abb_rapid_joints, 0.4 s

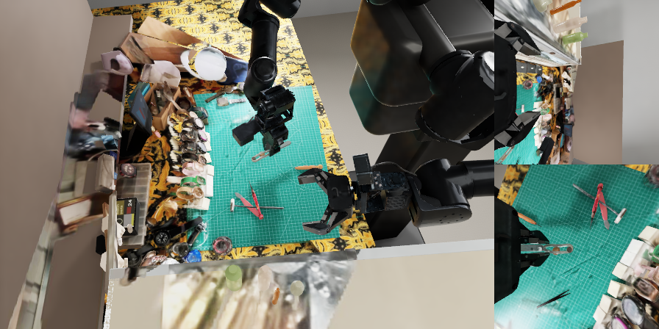R joints -38 -36 82 -107 -122 39 -76, 236 -77 63, 1 -1 -100, 37 -93 1, 19. L joints 70 13 7 -151 10 4 -2, 261 228 290, 96 -15 -24, -16 -99 -1, 107. Camera 430 585 1040, -9 -53 -84, -98 18 0
T_ROB_R: MoveAbsJ [-38.3,-36.4,82.5,-106.6,-122.1,39.0,-75.9], vmax, fine, tool0;
T_ROB_R: g_MoveTo 19.3;
T_ROB_L: MoveAbsJ [70.0,12.5,7.1,-150.9,9.6,3.7,-1.8], vmax, fine, tool0;
T_ROB_L: g_MoveTo 106.6;

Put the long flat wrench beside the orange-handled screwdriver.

T_ROB_R: MoveAbsJ [-31.3,-29.5,81.9,-108.2,-120.8,23.8,-83.5], vmax, fine, tool0;
T_ROB_R: g_MoveTo 0.0;
